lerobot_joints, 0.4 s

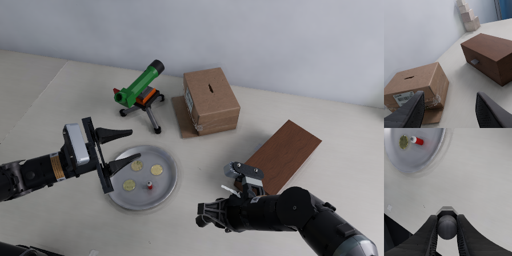R joints 25 78 -39 46 39 -14, 193 -64 135, 10 59 -80, 27 -79 -55, 18. L joints 1 70 -16 65 -58 -16, 265 140 221, 66 -74 -16, -73 -57 -38, 48. Camera 1 -67 688, 58 15 -80, 25 -97 0
{"right_j1.pos": 24.9, "right_j2.pos": 78.5, "right_j3.pos": -39.4, "right_j4.pos": 46.0, "right_j5.pos": 39.5, "right_j6.pos": -13.7, "right_grip.pos": 18, "left_j1.pos": 0.6, "left_j2.pos": 70.4, "left_j3.pos": -16.3, "left_j4.pos": 64.6, "left_j5.pos": -58.0, "left_j6.pos": -15.6, "left_grip.pos": 49}

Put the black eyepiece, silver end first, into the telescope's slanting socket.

{"right_j1.pos": 22.7, "right_j2.pos": 80.0, "right_j3.pos": -44.0, "right_j4.pos": 58.7, "right_j5.pos": 43.9, "right_j6.pos": -13.3, "right_grip.pos": 11, "left_j1.pos": -9.0, "left_j2.pos": 65.5, "left_j3.pos": -14.1, "left_j4.pos": 64.1, "left_j5.pos": -59.6, "left_j6.pos": -11.9, "left_grip.pos": 49}
